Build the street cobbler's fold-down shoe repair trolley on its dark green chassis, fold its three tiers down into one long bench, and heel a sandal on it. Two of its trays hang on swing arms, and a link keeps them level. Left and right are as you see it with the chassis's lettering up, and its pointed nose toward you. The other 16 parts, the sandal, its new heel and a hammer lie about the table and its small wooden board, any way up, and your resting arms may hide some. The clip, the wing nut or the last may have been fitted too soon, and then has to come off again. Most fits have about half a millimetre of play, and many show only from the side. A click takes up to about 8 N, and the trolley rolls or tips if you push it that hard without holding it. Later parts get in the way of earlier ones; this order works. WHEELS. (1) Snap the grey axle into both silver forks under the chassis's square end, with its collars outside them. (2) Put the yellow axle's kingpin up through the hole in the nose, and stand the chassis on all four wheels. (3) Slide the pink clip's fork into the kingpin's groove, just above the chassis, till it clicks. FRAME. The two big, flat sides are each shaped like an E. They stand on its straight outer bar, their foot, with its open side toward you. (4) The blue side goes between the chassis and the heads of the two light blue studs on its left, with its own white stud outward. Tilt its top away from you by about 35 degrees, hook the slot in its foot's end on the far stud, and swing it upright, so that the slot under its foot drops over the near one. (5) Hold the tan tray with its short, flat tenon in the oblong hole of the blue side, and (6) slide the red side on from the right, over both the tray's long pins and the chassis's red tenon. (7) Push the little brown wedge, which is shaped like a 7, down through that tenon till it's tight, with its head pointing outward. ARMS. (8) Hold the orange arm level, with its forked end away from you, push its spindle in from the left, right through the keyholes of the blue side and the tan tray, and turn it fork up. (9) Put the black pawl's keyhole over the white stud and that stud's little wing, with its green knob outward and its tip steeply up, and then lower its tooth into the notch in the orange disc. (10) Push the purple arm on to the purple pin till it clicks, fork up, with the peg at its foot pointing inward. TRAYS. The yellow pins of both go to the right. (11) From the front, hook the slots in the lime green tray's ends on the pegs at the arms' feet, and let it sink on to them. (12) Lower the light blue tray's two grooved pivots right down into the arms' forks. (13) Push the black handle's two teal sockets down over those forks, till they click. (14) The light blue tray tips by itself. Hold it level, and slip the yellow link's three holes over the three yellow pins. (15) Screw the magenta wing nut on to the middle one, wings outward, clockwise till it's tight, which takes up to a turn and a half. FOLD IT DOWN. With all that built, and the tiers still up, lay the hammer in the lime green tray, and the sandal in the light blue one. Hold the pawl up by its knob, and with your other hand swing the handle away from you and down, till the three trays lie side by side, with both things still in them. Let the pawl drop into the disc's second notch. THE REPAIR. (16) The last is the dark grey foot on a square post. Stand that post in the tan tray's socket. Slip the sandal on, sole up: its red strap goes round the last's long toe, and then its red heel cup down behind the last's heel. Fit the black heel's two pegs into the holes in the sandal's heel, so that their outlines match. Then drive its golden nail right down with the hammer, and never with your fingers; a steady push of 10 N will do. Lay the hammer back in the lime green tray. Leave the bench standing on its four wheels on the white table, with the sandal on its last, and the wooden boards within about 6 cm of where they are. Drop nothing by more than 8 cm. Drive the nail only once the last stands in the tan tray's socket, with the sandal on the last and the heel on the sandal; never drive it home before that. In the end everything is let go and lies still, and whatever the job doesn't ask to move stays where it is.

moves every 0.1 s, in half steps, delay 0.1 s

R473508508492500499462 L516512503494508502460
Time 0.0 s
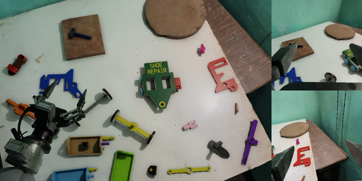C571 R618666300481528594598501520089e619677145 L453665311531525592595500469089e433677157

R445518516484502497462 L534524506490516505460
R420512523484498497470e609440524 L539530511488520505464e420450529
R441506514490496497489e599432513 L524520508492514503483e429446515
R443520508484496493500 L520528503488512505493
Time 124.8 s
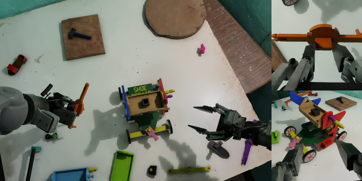C571 R540693293418546535535490593059e668627212 L447704303530591527463538415028e420558234

L534490500486478475490
L538488503486480473490
L536488502486480473490
L534492498486482473490
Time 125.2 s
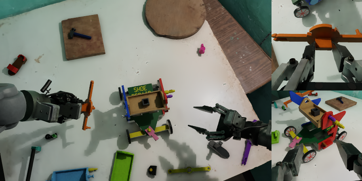C571 R540693293418546535535490593059e668627212 L456701302544587523485533407028e416561233

L534492498486484471490e465536488
L534492498484484469490e455548485
L534490500486486469490
L534488502488488469490
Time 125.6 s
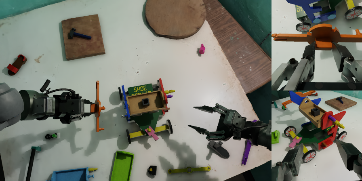C571 R540693293418546535535490593059e668627212 L465699301559578520502523403028e410568232

L534492500486490467490e453566483
L516498501491494481490e459556477
L514496505495494484490
L522490504493494479490
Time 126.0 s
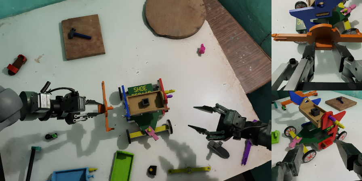C571 R540693293418546535535490593059e668627212 L470698300571568517511514402028e403578229

L518496499491494479490e471554486
L506500500495496488490e475544480
L506498504499496490490
L510498503497496490490
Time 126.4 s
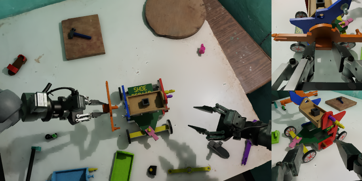C571 R540693293418546535535490593059e668627212 L475696300579559517516507402028e398586227

L512498501495496488490
L510498501495496488490e483540487
L510500501495496488490e481544483
L506500500497496490490
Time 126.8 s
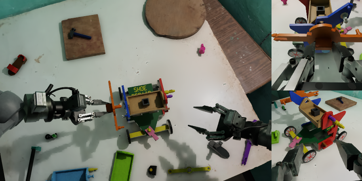C571 R540693293418546535535490593059e668627212 L478695300584552517519502402028e396591226

hold
hold
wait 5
L506502502
L512502507500502498490
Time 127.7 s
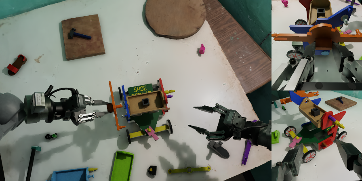C571 R540693293418546535535490593059e668627212 L478695300585550518520500402028e395594225

L514500507
L510500505e496512496
L508500503e493514489
L508498501
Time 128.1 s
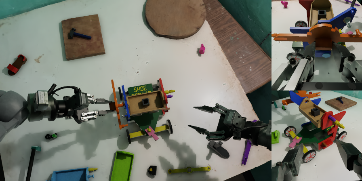C571 R540693293418546535535490593059e668627212 L480695301585549517519500402028e395595227

L508500499
L506500498
L506500498
L508500501
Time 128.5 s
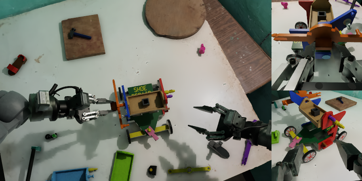C571 R540693293418546535535490593059e668627212 L481695301586548517519500402028e395596226

L508500501
L508500501e496508496
L504500500e496508494
hold
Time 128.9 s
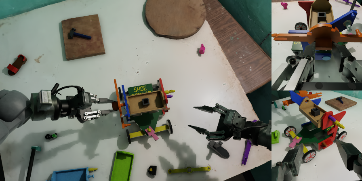C571 R540693293418546535535490593059e668627212 L482695302586549517519501402028e395597226

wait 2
L502500500
hold
L504500500
L506500502
L508500503
L508500503
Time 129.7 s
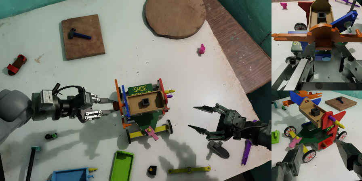C571 R540693293418546535535490593059e668627212 L483695302586549517519500402028e395597227

L506500500
L506500502
hold
hold
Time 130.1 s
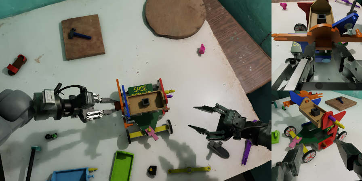C571 R540693293418546535535490593059e668627212 L484695302586549517519500402028e395597227

hold
hold
L502500500
L506500500
L508500501
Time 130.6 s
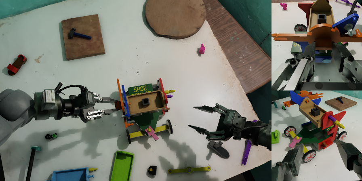C571 R540693293418546535535490593059e668627212 L485695302586549517519500402028e395597228

L508500501
L504500500516500503490
L502500500532500506490
L500500498536500506490
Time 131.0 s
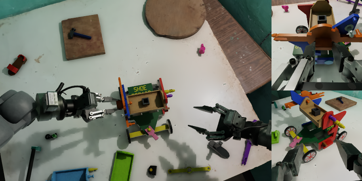C571 R540693293418546535535490593059e668627212 L486695303585549521519509402028e394598225

L500500496534500506490e475558424
L500500498534498506490e476582410
L502498500534498504490
L502498500534500506490
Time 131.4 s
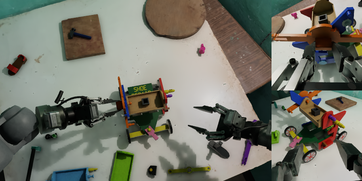C571 R540693293418546535535490593059e668627212 L485695303582546533518535408028e390607212

L502500498534500506490e505460508
L502502494534500506490
L503502492532500506490
L502502494532502506490
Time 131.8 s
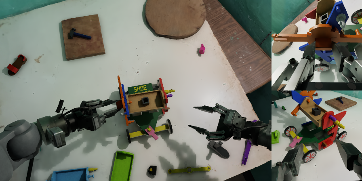C571 R540693293418546535535490593059e668627212 L485695304580540545516559421028e390605210

L502500496534502506490
L500500498534500506490
L502500496534498506490
L502500496534500506490
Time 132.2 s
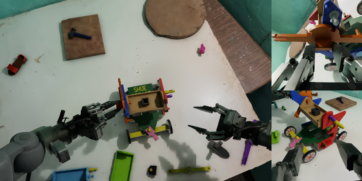C571 R540693293418546535535490593059e668627212 L485695304578532554511578438028e390607209

L502500496534500504490
L500500502534500504490
L500502502534498506490
L498500502534498506490
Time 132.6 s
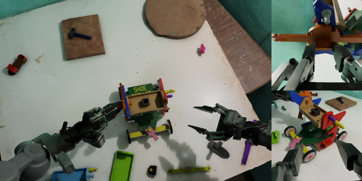C571 R540693293418546535535490593059e668627212 L486695303577521560506592460028e389614206

L500500498534500504490
L498500502534500506490
L498500504534498506490
L498500504526498504490
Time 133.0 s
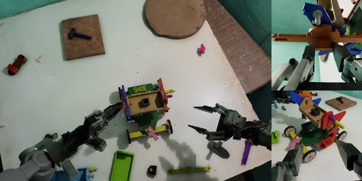C571 R540693293418546535535490593059e668627212 L486695303576509564501599484028e390623202

L498500502518500501490
L498498502516500503490
L498500504516498503490
L500500502510500501490
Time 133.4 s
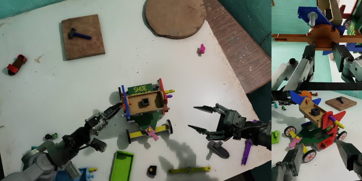C571 R540693293418546535535490593059e668627212 L485695303576502565499600498028e391630200

hold
L498498504
hold
hold
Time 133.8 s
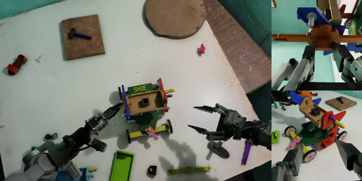C571 R540693293418546535535490593059e668627212 L485695303576500565499600501028e391632199

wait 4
L500498500500500500517
L500498500500500500517
L500500500500500500515
L500502498500500500506
hold
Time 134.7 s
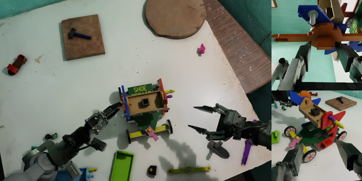C571 R540693293418546535535490593059e668627212 L485695304576500565499600502043e391632199

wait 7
L491500491
L479500483
L460506469496498506500
L445508460491498509500
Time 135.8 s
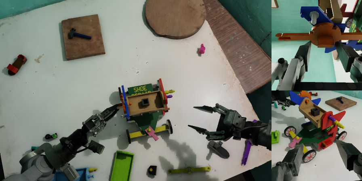C571 R540693293418546535535490593059e668627212 L482694301576500565499600502043e390627201

L458508463491500509500
L466514474485496517500
L465516482478494525500
L467512480476496528500
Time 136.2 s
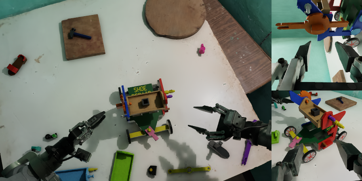C571 R540693293418546535535490593059e668627212 L472697296573513567488599493043e391606211

L467514480474494528500
L467514482476494530500
L465512484476494530500
L465510484476492528500
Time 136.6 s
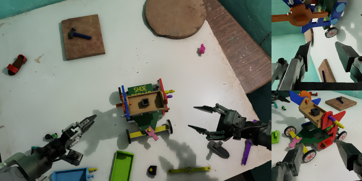C571 R540693293418546535535490593059e668627212 L463700293563540566468591475043e399582224

L465510484478492529500
L465510484478492529500
L465510486476492528500
L465508486476494528500
